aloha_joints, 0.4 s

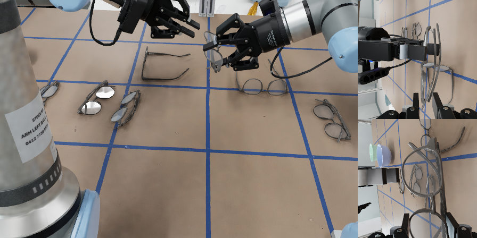R joints 91 -77 125 -146 -30 9, 464 4 174, 4 87 -50, -5 -50 -87, 48. L joints -85 -103 -115 -58 29 -174, 525 53 207, 3 -88 -48, -4 48 -88, 20. Camera -134 47 572, 69 4 -72, 6 -100 1
[-1.477, -1.799, -2.006, -1.021, 0.513, -3.030, 0.22, 1.594, -1.341, 2.189, -2.549, -0.528, 0.162, 0.54]

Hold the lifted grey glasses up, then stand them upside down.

[-1.549, -1.851, -2.027, -0.796, 0.531, -3.180, 0.00, 1.594, -1.341, 2.189, -2.549, -0.528, 0.162, 0.08]
